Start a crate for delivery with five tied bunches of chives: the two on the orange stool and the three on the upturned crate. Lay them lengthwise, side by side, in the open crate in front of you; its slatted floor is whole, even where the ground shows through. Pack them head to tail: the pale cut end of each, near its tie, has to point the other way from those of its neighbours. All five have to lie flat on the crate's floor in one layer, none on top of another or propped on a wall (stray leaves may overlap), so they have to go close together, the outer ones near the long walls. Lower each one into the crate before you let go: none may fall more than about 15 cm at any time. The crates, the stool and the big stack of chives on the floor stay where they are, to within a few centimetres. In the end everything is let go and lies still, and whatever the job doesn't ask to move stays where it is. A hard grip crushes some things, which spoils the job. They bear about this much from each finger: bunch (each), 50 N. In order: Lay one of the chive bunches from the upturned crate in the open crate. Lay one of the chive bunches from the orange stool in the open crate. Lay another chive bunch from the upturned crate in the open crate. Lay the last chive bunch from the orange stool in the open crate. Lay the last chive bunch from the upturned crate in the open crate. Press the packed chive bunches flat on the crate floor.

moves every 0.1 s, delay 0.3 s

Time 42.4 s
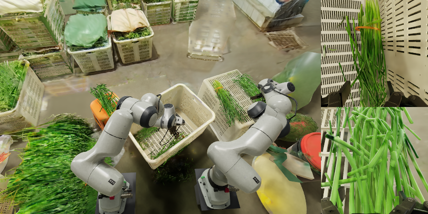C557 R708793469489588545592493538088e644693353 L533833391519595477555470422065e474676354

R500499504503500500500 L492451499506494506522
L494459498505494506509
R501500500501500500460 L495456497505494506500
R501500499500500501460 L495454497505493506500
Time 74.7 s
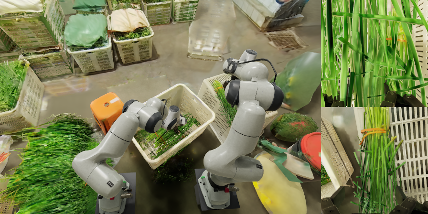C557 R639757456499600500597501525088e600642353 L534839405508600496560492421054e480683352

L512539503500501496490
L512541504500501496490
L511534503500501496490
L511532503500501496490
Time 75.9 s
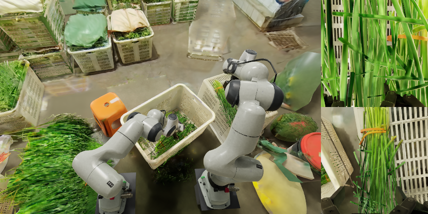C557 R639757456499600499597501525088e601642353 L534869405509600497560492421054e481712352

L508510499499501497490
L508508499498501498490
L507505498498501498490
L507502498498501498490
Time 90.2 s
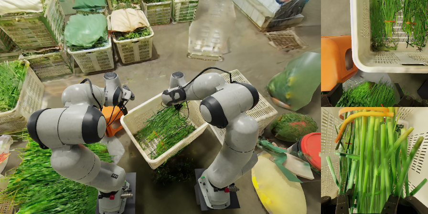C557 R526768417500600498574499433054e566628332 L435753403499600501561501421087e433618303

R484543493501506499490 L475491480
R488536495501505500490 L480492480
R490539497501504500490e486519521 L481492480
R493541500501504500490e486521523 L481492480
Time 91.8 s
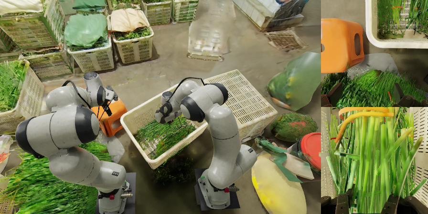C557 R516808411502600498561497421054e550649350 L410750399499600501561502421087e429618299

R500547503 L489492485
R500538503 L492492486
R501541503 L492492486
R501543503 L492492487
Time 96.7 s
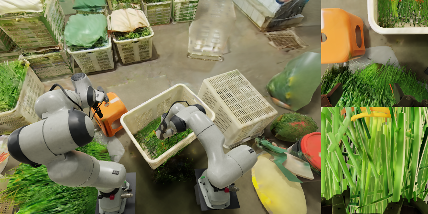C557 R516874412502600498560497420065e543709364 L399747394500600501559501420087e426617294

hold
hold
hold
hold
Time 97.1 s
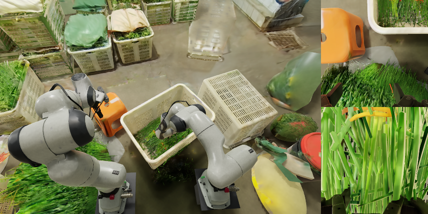C557 R516874412502600497560496420065e543709364 L399747394500600500559500419087e426617295

R501501499
R501501499
R501489499
R501476499
R501462500
R501451500
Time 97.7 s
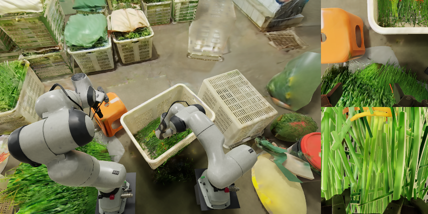C557 R516874412502600497560496420065e542708364 L399747394500600500559500419087e426617295

R503436497
R506426493
R509419490499500500500
R510416488
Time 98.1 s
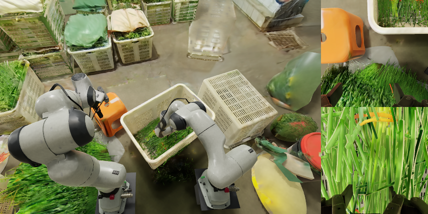C557 R514865414502600498560498420065e542700364 L399747394500600500559500420087e426617295

R511415486
R512416486
R511416487498500499523
R511417489499500499523
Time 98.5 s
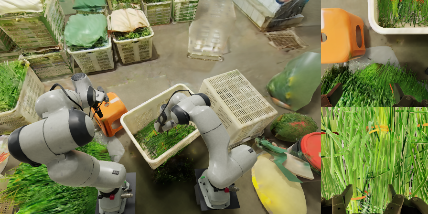C557 R513846415501600500559500420065e542682363 L399747394500600501560501420087e426617295

R510418491499500499523
R509418492500500499510
R507419493
R507419494
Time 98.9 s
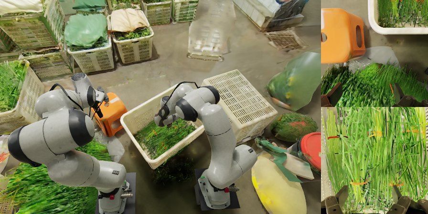C557 R514818414500600499559499419083e547658355 L399747394500600501560501420087e426617295

R507419495500499500500
R507419497
R507419498
R508419500
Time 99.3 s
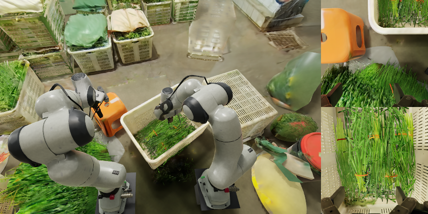C557 R514794412500600499559499419088e553641344 L399747394500600501560501420087e426617295

R508443501
R508467503502499498500
R508489504502499498500
R508503505502498497500
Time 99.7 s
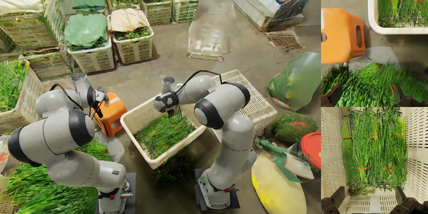C557 R514770411498600498559499419088e561630332 L399747394500600501560501420087e426617295

R507506507502498497500
R506504510502498497500
R504503511502499498500
R501502510
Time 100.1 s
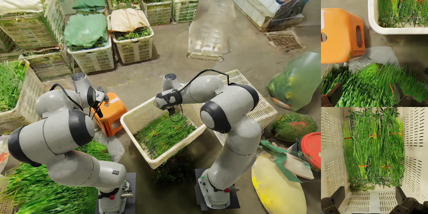C557 R515764409498600498558500419088e565626327 L399747394500600501560501420087e426617295

R499503508
R498503506
R498502505
R498501504
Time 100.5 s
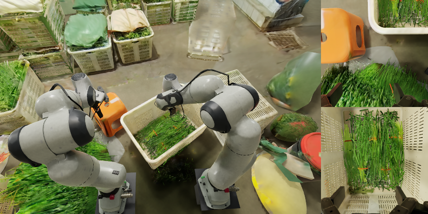C557 R516764410500600500559500420088e565626328 L399747394500600501560501420087e426617295

R498500503
hold
hold
hold
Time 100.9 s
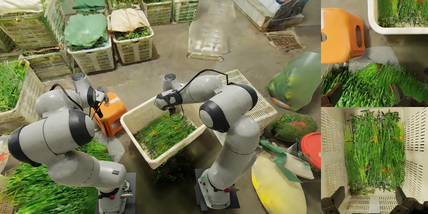C557 R516765412500600500560500420088e564627329 L399747394500600501560501420087e426617295

R501499498
R501499498
R501499498
R501499498
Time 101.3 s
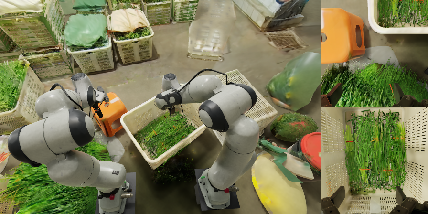C557 R515765412500600500559500420088e564627329 L399747394500600500560500420087e426617295

R501499498
R501499498
hold
hold
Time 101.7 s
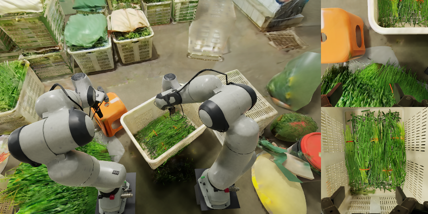C557 R515765412500600500559500420088e564627329 L399747394500600500560500420087e426617295

hold
hold
hold
hold
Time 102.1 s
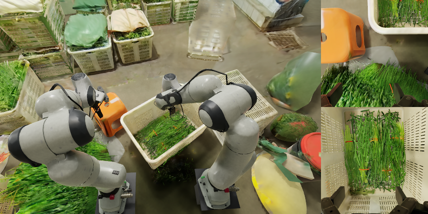C557 R516765412500600500559500420088e564627329 L399747394500600500560500420087e426617295

hold
hold
hold
hold
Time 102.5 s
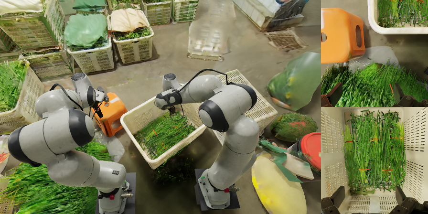C557 R516765412500600500559500419088e564627329 L399747394500600500560500420087e426617295

done
